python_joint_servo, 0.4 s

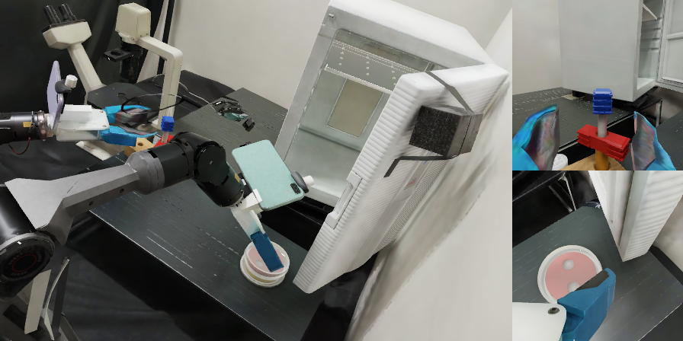R joints -17 71 -68 -18 52 166, 332 -460 219, 49 -47 -73, -69 -72 -1, 113. L joints -36 93 -47 2 -46 138, 426 -101 279, 72 -68 10, -69 -73 0, 61. Camera -268 -525 775, 81 18 -56, 39 -87 29
right.servo_j([-0.289, 1.235, -1.185, -0.306, 0.902, 2.892])
right.gripper.move(0.113)
left.servo_j([-0.628, 1.619, -0.826, 0.033, -0.798, 2.404])
left.gripper.move(0.061)

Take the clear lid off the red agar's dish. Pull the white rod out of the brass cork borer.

right.servo_j([-0.291, 1.229, -1.192, -0.307, 0.908, 2.889])
right.gripper.move(0.112)
left.servo_j([-0.634, 1.619, -0.832, 0.032, -0.812, 2.406])
left.gripper.move(0.060)
